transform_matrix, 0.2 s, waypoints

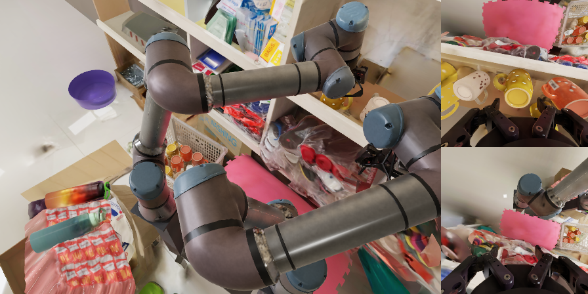R 253 -344 1077, 0 0 -100, -1 100 0, 88. L 597 -157 1068, 37 -14 -92, 12 99 -11, 88. Camera -248 -144 1723, 49 28 -82, 49 -87 0
right matrix: -1.000 -0.011 -0.003 0.253 -0.011 1.000 0.005 -0.344 0.003 0.005 -1.000 1.077; gripper: 0.088
left matrix: -0.920 0.123 0.372 0.597 0.074 0.987 -0.144 -0.157 -0.385 -0.105 -0.917 1.068; gripper: 0.088

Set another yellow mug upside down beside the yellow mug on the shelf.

right matrix: -1.000 -0.011 -0.003 0.254 -0.011 1.000 0.005 -0.344 0.003 0.005 -1.000 1.077
left matrix: -0.924 -0.156 0.350 0.595 -0.167 0.986 0.001 -0.155 -0.345 -0.057 -0.937 1.063; gripper: 0.087
